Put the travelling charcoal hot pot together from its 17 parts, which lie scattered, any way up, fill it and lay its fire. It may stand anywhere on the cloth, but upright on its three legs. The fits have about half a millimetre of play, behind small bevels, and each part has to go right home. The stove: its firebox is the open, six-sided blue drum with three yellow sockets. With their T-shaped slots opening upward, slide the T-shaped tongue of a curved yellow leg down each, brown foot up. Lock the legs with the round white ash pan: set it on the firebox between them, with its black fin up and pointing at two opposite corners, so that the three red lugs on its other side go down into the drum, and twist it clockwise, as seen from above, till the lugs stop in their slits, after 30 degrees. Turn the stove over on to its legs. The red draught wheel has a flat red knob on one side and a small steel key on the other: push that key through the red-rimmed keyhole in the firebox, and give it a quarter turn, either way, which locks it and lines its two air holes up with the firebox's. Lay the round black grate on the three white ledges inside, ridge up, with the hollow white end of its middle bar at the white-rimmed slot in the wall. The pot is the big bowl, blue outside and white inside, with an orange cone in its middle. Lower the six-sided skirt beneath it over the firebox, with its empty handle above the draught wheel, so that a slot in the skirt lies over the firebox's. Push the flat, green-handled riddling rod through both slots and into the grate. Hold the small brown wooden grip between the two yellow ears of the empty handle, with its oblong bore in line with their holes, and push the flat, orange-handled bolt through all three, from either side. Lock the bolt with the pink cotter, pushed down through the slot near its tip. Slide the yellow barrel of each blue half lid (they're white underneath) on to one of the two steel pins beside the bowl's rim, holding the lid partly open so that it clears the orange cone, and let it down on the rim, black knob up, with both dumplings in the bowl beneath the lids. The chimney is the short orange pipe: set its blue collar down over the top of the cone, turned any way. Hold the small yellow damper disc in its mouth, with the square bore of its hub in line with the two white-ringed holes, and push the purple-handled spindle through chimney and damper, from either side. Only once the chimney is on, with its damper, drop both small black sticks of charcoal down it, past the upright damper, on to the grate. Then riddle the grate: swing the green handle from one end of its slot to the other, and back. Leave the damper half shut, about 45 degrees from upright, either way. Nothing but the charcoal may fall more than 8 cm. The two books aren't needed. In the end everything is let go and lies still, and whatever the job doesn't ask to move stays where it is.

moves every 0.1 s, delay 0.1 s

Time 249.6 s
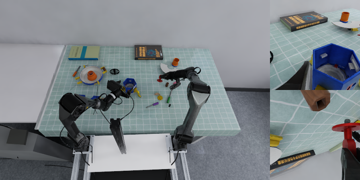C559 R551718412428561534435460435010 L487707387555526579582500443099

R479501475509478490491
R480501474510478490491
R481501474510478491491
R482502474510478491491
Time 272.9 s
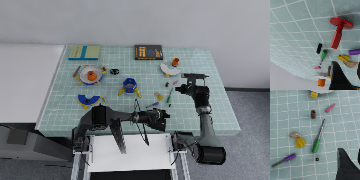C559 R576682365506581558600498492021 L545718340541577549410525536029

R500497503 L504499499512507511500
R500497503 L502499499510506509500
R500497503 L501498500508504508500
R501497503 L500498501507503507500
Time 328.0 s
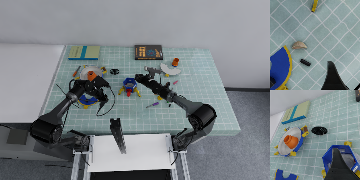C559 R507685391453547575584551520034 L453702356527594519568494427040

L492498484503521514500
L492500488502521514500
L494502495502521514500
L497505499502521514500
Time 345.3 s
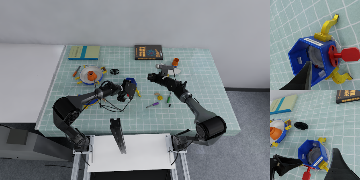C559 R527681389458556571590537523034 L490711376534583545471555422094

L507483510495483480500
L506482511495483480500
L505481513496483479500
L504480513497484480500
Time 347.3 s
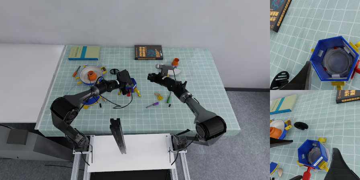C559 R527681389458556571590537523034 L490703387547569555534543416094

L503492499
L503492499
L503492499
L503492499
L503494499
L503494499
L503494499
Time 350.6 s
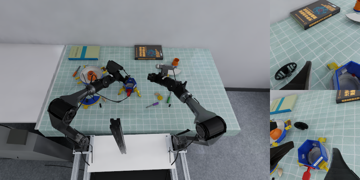C559 R527681389458556571590537523034 L481690402544550574583508445094

L473491517497482483500
L472492516498481483500
L471492516498481483500
L469493515498481484500
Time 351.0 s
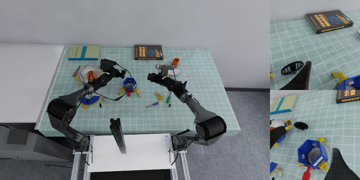C559 R527681389458556571590537523034 L474686408537545581592490463094

L468493514498481484500
L467494513499481484500
L466495512499481484500
L469501512498483486500
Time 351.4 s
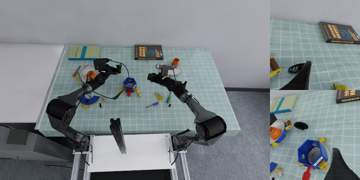C559 R527681389458556571590537523034 L465683412527540587595472483094

L471507512497484488500
L480522513495488493500
L488537515493492498500
L494536512494495501500
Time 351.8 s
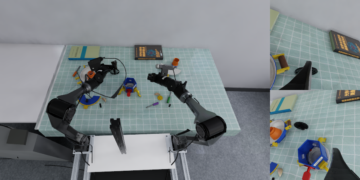C559 R527681389458556571590537523034 L457685416518540590592460500094

L499538511494498503500
L502539511494500505500
L505544511493501506500
L505532508495501505500
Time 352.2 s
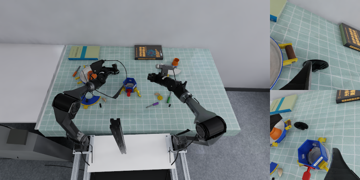C559 R527681389458556571590537523034 L456698419514547587592462506094

L505532507496502505500
L505536507495502505500
L506542508494502505500
L505533506496502504500
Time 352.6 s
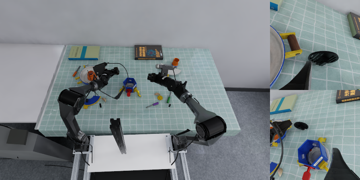C559 R527681389458556571590537523034 L457709420512553584594466508094

L504529504496502504500
L504525503497502504500
L503525503497502504500
L503523503497502503500
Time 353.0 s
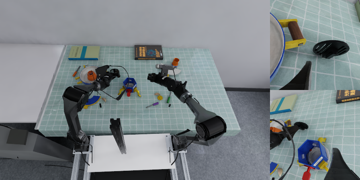C559 R527681389458556571590537523034 L458718421512557581595469508094

L503519503498502503500
L502516503498501503500
L502514503
L502513502
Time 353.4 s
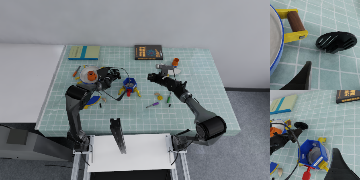C559 R527681389458556571590537523034 L459723421511559580595471508094

L501513502499501502500
L501514501
L501512501498502502500
L501510501
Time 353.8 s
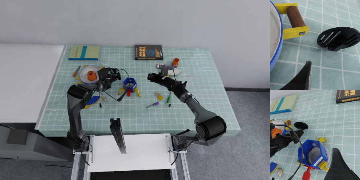C559 R527681389458556571590537523034 L459726421511560579596472508094

L500507501
L500507501
L500506501
L500506501
L500506501
L500506501
L500506501
L500506501
L500506501
L500507501
L500507501
L500507501
L500506501
L500506501
L500506501
L500506501
L500506501
L500506501
L500506501
L500506501
L500506500
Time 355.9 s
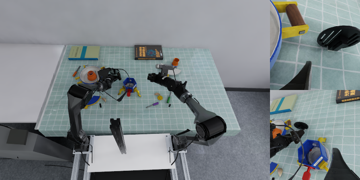C559 R527681389458556571590537523034 L460727421511560579596472508094

L500505500
L500503500
hold
hold
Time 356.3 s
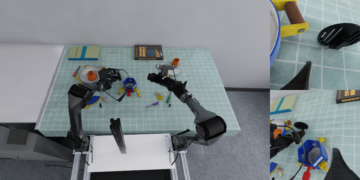C559 R527681389458556571590537523034 L460728421511561578596473507094

hold
L499501500
L499500501499500501500
L499500503498499502500
L499500504496499503500
L499500503495499503500
L500501502495499503500
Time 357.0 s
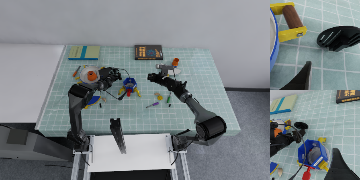C559 R527681389458556571590537523034 L460728423510563577597477506094

L500501502495499502500
L501502503495499502500
L503500503496500501500
L505499503496501501500
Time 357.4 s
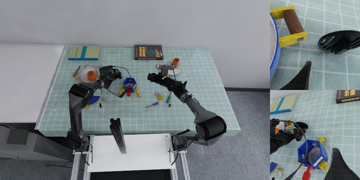C559 R527681389458556571590537523034 L459727424507566575598481508094

L509496504499502498500
L513494505502504496500
L517492505503505493500
L521491504504506492500
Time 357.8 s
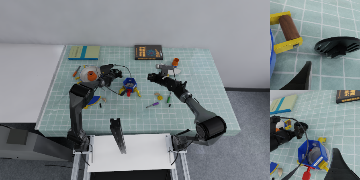C559 R527681389458556571590537523034 L461726426509566575598481506094

L522492502503507492500
L521495500501506492500
L520498497499507493500
L519500495498507494500
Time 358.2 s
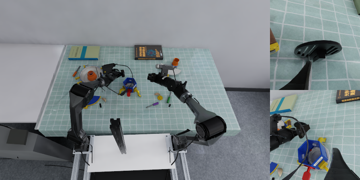C559 R527681389458556571590537523034 L468724427520563575596473497094

L516503492496506495500
L514505491495505496500
L510507490494504497500
L508508490494503498500
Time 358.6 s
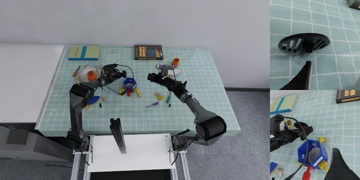C559 R527681389458556571590537523034 L473725425527565571595469492094

L504510490494502500500
L501511490493501501500
L497513489494502501500
L497512490495502501500
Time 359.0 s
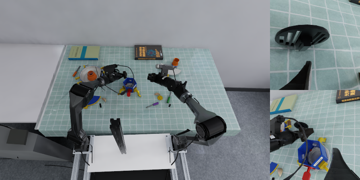C559 R527681389458556571590537523034 L473726423529568568594467493094

L499511491496502501500
L501508492497501501500
L501507493
L501507493
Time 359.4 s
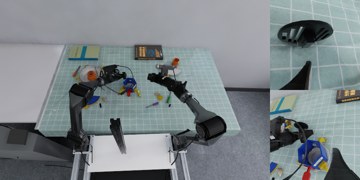C559 R527681389458556571590537523034 L472727422529569566594468492094

L502506494
L501506494
L501506494
L502506494
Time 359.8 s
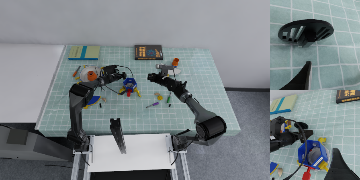C559 R527681389458556571590537523034 L472727422529569566594468492094

L502506494
L501506494
L502506494
L502506494
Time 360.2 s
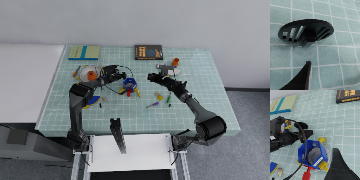C559 R527681389458556571590537523034 L472727422529569566594468492094

L502506494
L501504495
L500502498499500500500
L500500500500500500500
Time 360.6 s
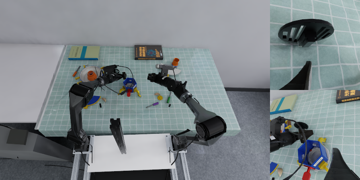C559 R527681389458556571590537523034 L472727422529569566594468492094

hold
hold
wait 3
L501500499500500500506
L501500499500500500506
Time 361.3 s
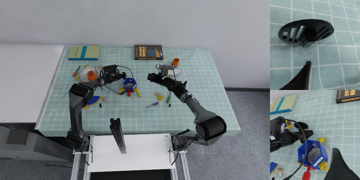C559 R527681389458556571590537523034 L472727422529570566595469492095

hold
hold
hold
hold
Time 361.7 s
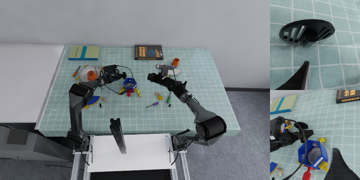C559 R527681389458556571590537523034 L472727422529570566595468492099

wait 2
L501498497
L501497495
L498492491
L496487487
L495482485
L494481484
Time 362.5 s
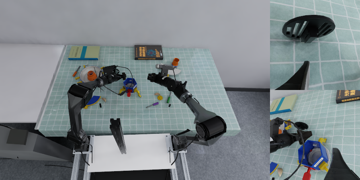C559 R527681389458556571590537523034 L471726420529570566595468492099

L495484487
L495488491
L497492495
L498494497
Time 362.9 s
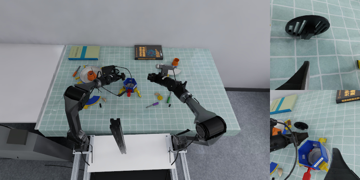C559 R527681389458556571590537523034 L470722416529569566595469491099

L498495498
L498496498
L498496498
L499496499
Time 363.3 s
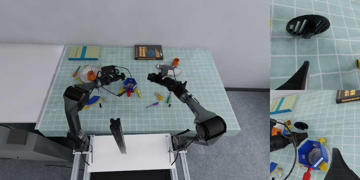C559 R527681389458556571590537523034 L470722416529570566595469492099

L499495499
L499495499
L499495499
L499495499
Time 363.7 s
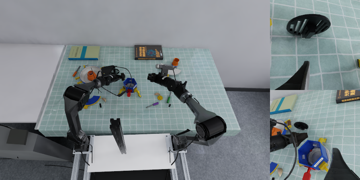C559 R527681389458556571590537523034 L469722416529570565595469492099

L499495499
L499495499
L499495499
L499495499
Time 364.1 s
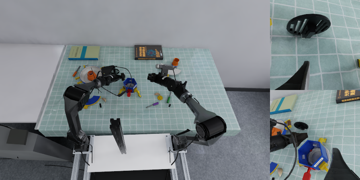C559 R527681389458557571590537523034 L470722416529570565595469492099

L501492499499500499496
L503488499498501500500
L506484500496502502500
L507480502495503504500
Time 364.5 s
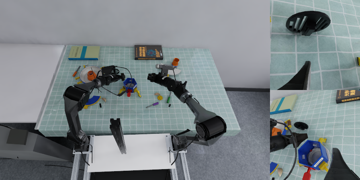C559 R527681389458557571590537523034 L470722415529572563595469492096

L501483505493500509500
L493488507492498512500
L484498510493493515500
L479507511494491516500
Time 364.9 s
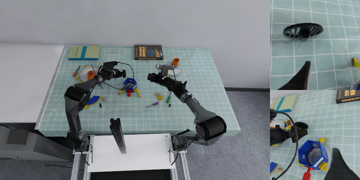C559 R527681389458557571590537523034 L471716417522578558597478493096

L481510509496492513500
L483509508498493510500
L486507508500494507500
L488506507501494506500
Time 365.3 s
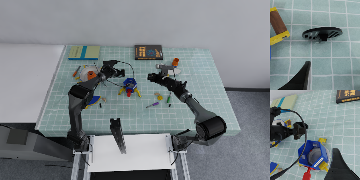C559 R527681389458557571590537523034 L465719420506583556600492501096

L490505507501495505500
L491504506501496504500
L492504506501496504500
L493504505501496503500
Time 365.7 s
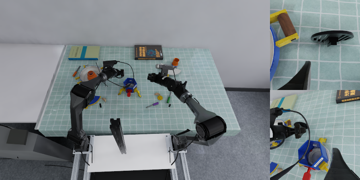C559 R527681389458557571590537523034 L463721422499582557600497506096

L493504505501497503500
L495502503500498502500
L497501502
L497499501
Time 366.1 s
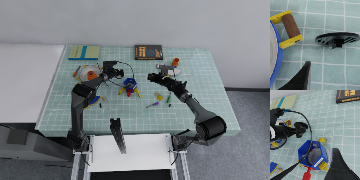C559 R527681389458557571590537523034 L461723423496582558600500508096

L498499501
L498500501
L498499501
L498499501
L498500501
L498500501
L498500501
L498500501
L498499501
L498499501
hold
